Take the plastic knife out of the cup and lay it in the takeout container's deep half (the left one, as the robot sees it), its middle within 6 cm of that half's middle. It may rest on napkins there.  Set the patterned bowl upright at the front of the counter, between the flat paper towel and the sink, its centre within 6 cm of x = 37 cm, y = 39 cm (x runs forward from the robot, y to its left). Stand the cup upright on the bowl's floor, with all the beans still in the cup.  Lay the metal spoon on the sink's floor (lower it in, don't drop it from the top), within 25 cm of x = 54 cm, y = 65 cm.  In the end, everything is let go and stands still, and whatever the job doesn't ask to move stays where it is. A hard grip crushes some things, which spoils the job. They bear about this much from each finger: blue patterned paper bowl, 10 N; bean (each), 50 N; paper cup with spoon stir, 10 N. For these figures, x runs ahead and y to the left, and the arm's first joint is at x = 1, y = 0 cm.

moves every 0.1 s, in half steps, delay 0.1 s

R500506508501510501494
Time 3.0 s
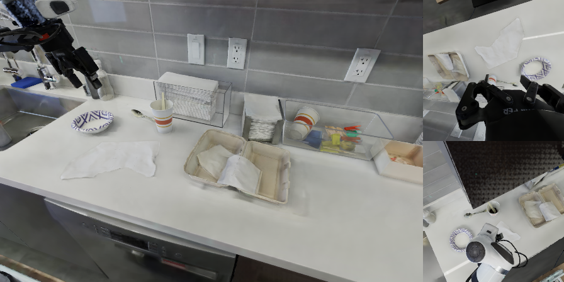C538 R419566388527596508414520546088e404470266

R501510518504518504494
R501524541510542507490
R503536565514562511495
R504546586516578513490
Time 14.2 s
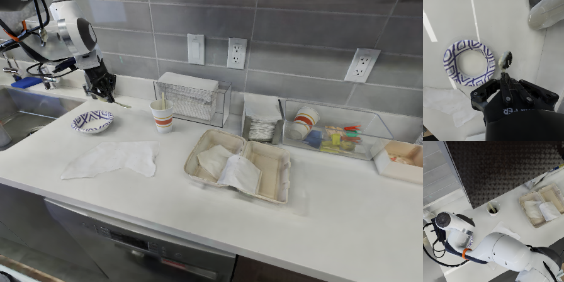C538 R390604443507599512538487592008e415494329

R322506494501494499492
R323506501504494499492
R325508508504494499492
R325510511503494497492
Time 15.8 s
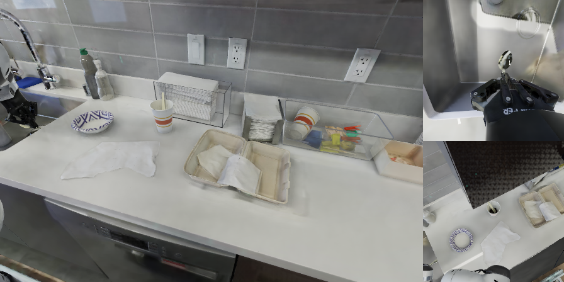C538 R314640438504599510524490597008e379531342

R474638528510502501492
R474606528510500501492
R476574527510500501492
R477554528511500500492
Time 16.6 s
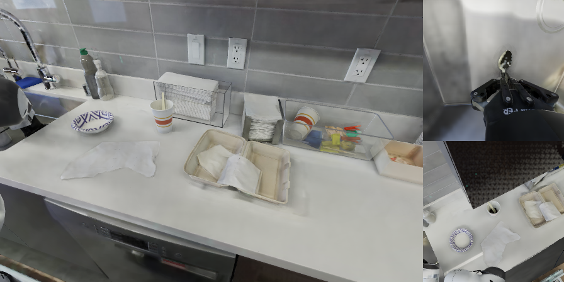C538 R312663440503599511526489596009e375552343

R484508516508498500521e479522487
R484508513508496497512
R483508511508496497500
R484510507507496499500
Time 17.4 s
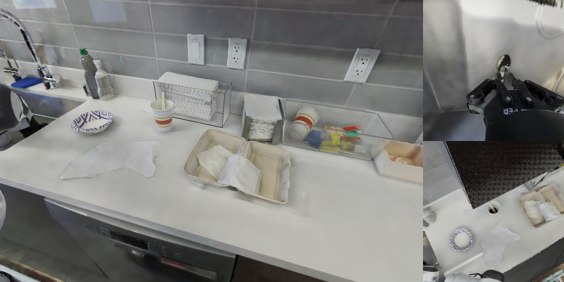C538 R310665441504599515524485596031e372555341

R503496500
hold
R501500496
R501500496
R501500496
R501500496
R501500496
R501500496
R501500496
R501500496
R501500496
R501500496
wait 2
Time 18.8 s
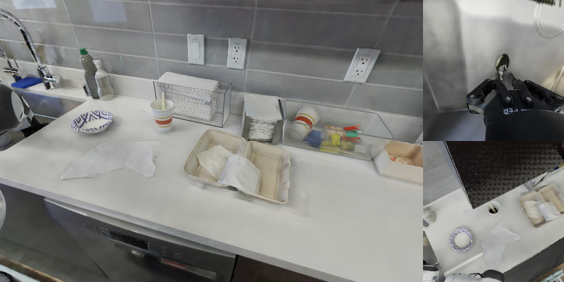C538 R310665442503599515524485596031e372555341

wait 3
R503480500
R504462499
R510416496
R517374492
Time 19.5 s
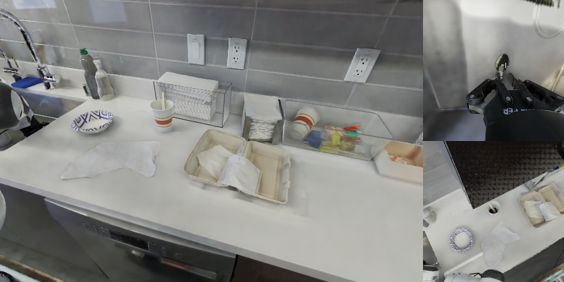C538 R310661442503599514524485596031e373550342

R524336487499486499500
R531314480494472497500
R540306475492458494532
R547308468489450491532
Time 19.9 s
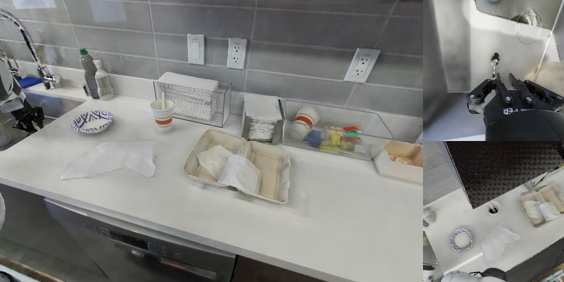C538 R311637443500599514513486598033e377533341

R569324462489444491529
R591338458487442493519
R629380451489442494509
R660412448489444494500e595368448
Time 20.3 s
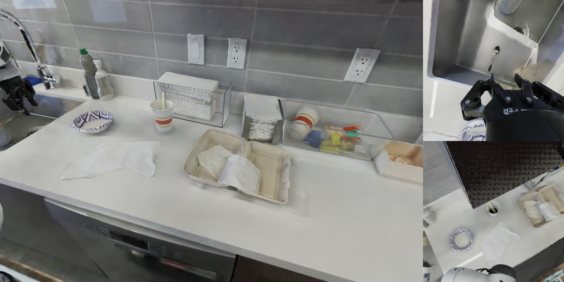C538 R320610441498599510484490598062e387513338

R685456442489444494500e598382445
R692484441489444494500
R691500442490444496500
R688508445492444497500
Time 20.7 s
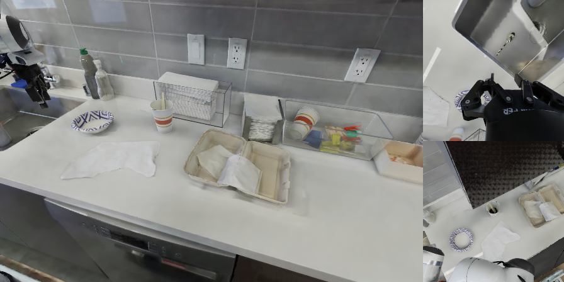C538 R348604435500600503455497589062e401499332

R678512449494444497500
R671514454496446499500
R646522459499462501500
R625530466501478501500
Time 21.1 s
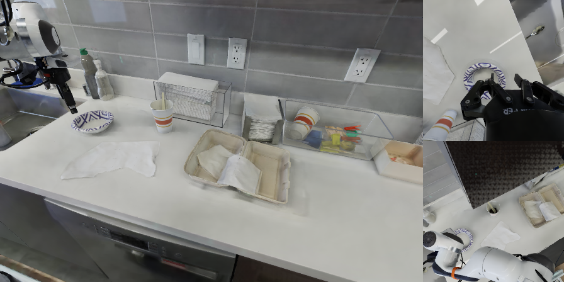C538 R375608428501600498432502574062e412492327

R585528478503492500500
R555524485
R528514494
R517504503
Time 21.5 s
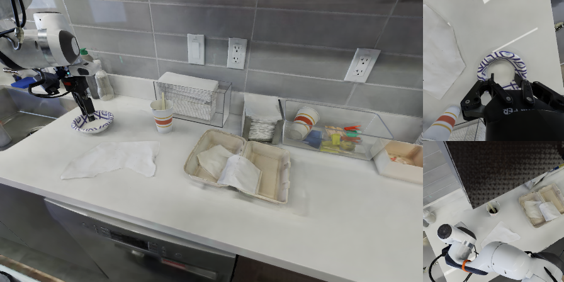C538 R386613424500600497429502571062e416489324

R513498510
R513494513
R511494514
R511494514
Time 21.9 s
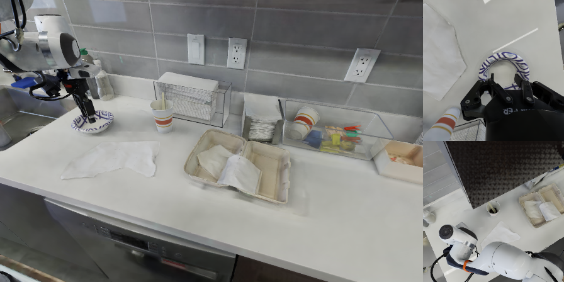C538 R386613423500600497429502571062e417489324

R511494514
R511494514
R511496511
R508496509
R504498504
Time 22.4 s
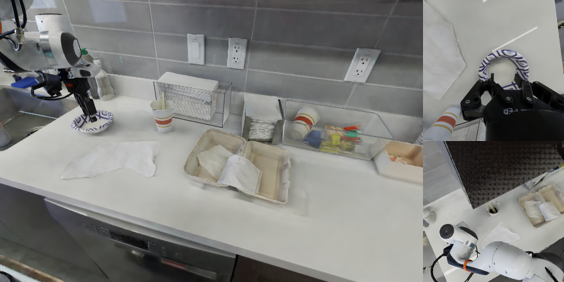C538 R387613424500600499430501571062e417489324

hold
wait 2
R499512501
R499522501
R499542501
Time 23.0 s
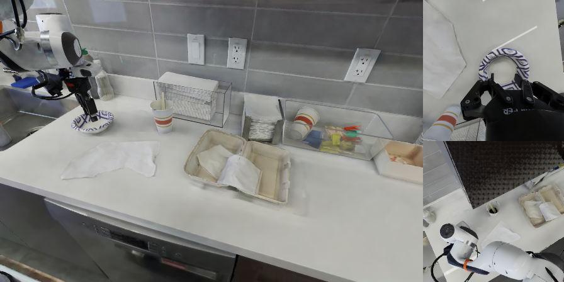C538 R387613425500600499430501571062e417489324

R496562501
R475558483
R453548465
R434530448
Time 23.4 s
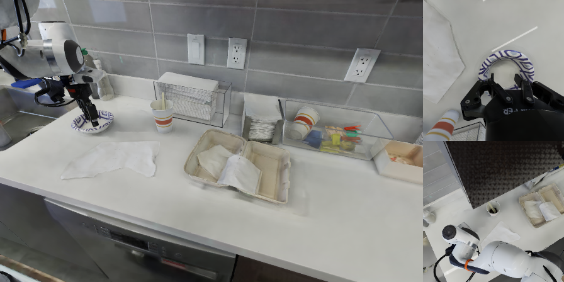C538 R386619422500600499429501571062e416490325

R424516435
R421504426
R422496419
R427492418
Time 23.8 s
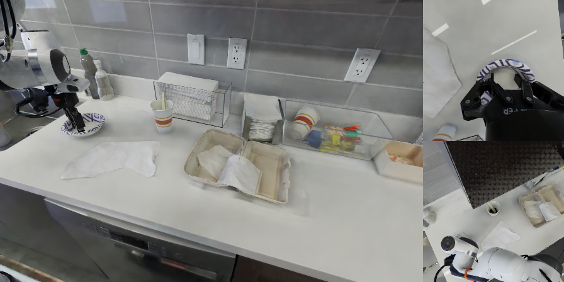C538 R373622412499600498429501570062e413488323

R427492418
R429494418
R428494419
R428496419
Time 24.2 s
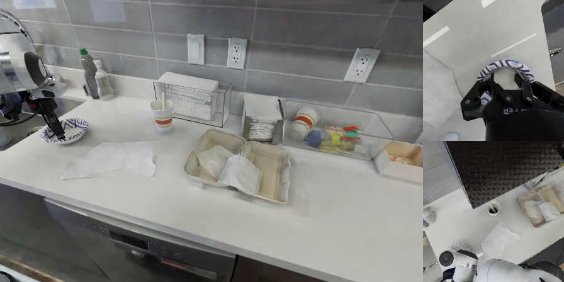C538 R360621399500600498429501570062e408485318

R427496421
R429496423
R432496426
R448496442
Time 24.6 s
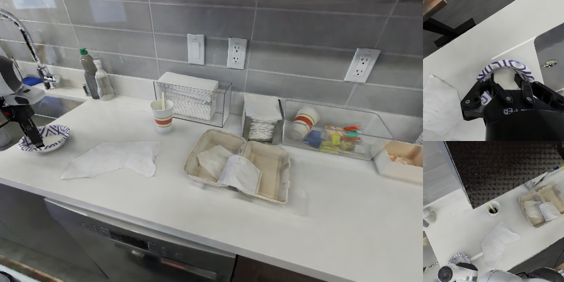C538 R351621389500600498429501570062e405483314

R460496457
R477496475
R486496486
R492498494
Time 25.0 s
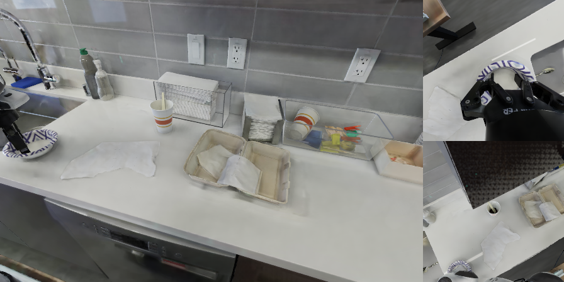C538 R346621384500600498429501570062e403481312

R493498496
R492500497
R493500499
R493498499
R493498499
R493498499
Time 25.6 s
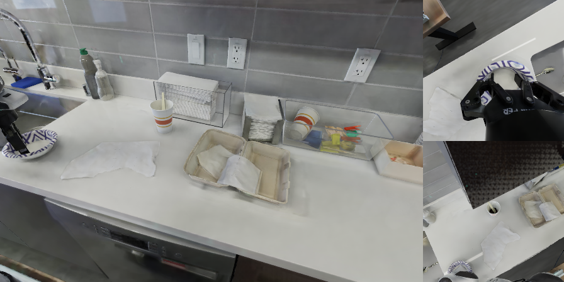C538 R346621383500600499429501571062e403481312

R494500500
R497500500
hold
hold
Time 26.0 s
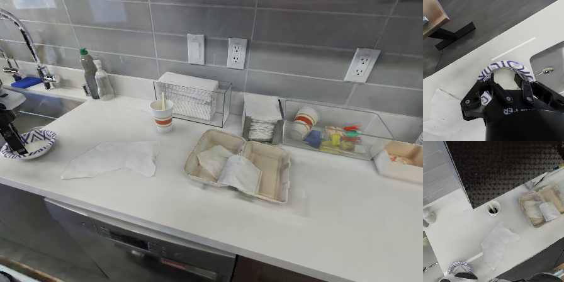C538 R345621383501600499430501571062e403481311

hold
R503484503
R504468504
R513422510
R523382514
R559360526500492500500
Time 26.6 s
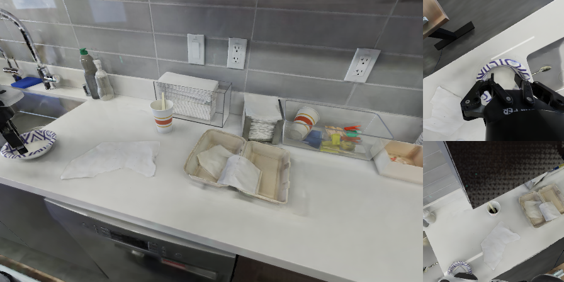C538 R346615385500600501431500572062e403479306

R592352536506484497500
R631380544510474496500
R654412547513466493500
R670442546514462492500
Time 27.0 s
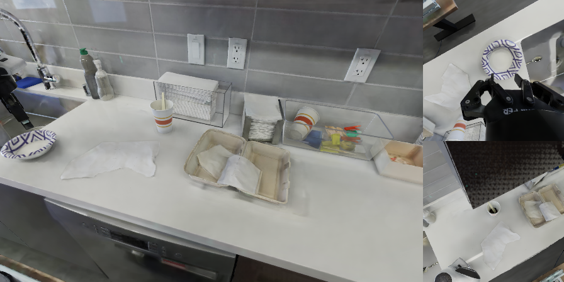C538 R364593395503600509422497563062e406473293

R672458546514462492500
R668462550517460494500
R665462553520460494500
R664460554520458494500
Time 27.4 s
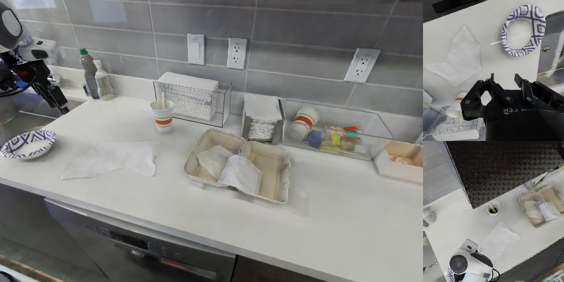C538 R387588403506598518413496549062e408471287

R663458555520458494500
R661460557520458494500
R663462558521458493500
R663470561521460493500
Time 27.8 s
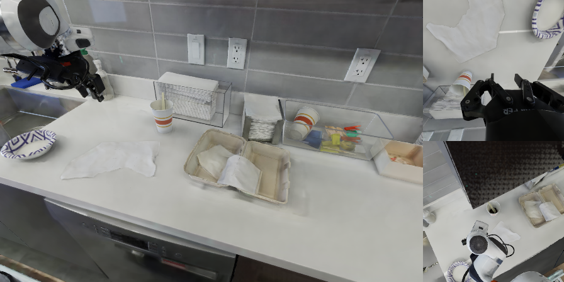C538 R412581412505595530405496531062e411471285

R665476564521460493500
R665486570521458493493
R668496578521458493493
R657508581520460492487
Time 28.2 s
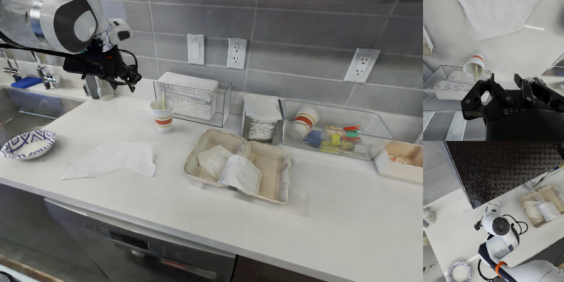C538 R436576419502591541401497512055e416471287

R646516581518464493493
R609520570514472494488
R579518560510480496494
R547514547507486496487
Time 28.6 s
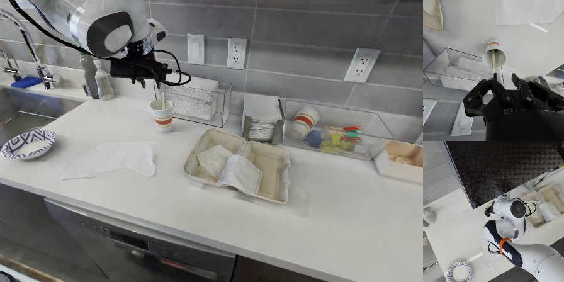C538 R454578425499588547400500498042e420473294

R528508537506490497492
R520506528504492499493
R517504523503494500500
R516504518
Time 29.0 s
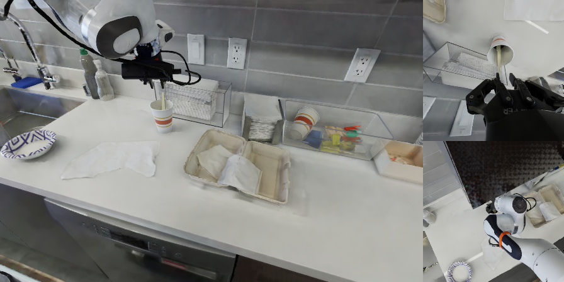C538 R456578428498587548400501495034e421474297

R514506517
R514506517
R514508517
R514508514
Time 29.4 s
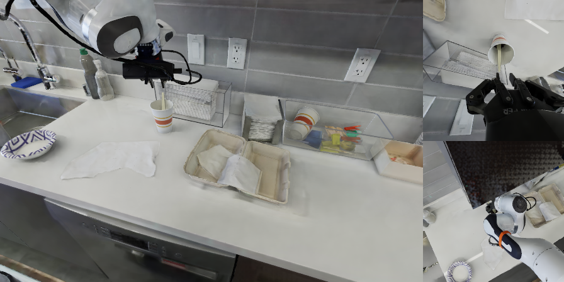C538 R457578429498587549400501494034e422475298

R510506510
R503504506
hold
R494496500
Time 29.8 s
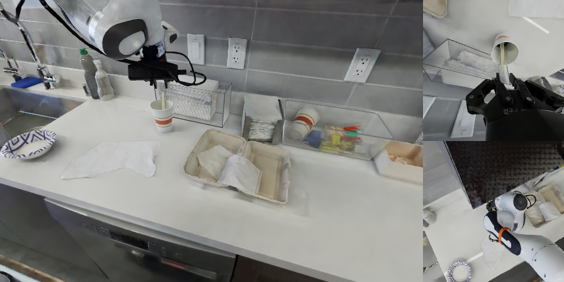C538 R459579430498587549400501494034e423476300

R494496497
R493496496
R494498494
R497498494
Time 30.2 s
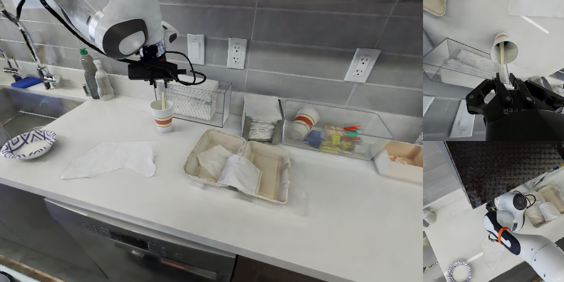C538 R458579431497587549400501493034e423476300

R500498494
R500498494
R500496494
R499496496
R499496496
R499498496
R499500496
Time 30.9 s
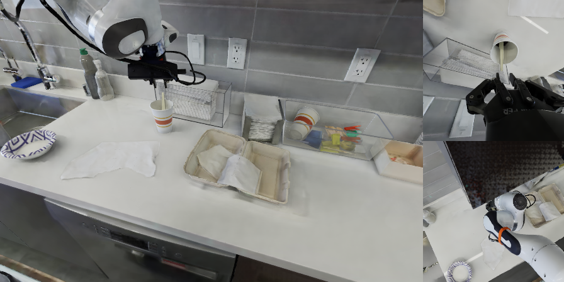C538 R458579431497587549400501493034e423476300

R499502496
R499502496
R499502496
R500518503
R500532508500502500500
R500548520
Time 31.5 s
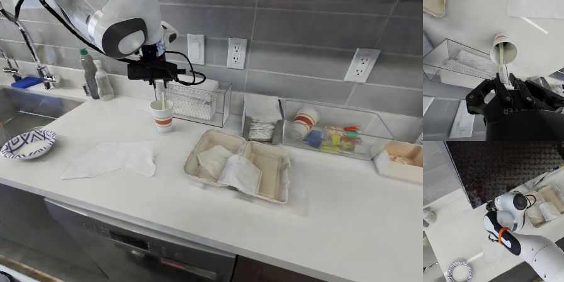C538 R457580430497587549400500493034e423476300

R503560531
R507560538
R510556541
R513542541504502496500
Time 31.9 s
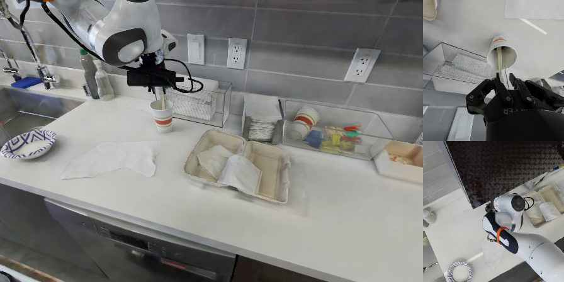C538 R456587431496588547400499494034e424477303

R514528540506500497500
R513516535506500497500
R513508533506500497500
R513506530506500494500
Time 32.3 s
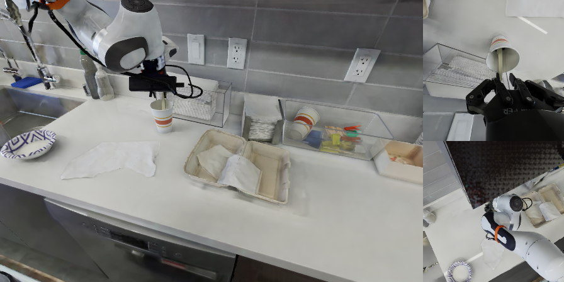C538 R456590432496588548400498495034e425478306

R513506527506500494500
R511508525504500496500
R508508523
R507508518
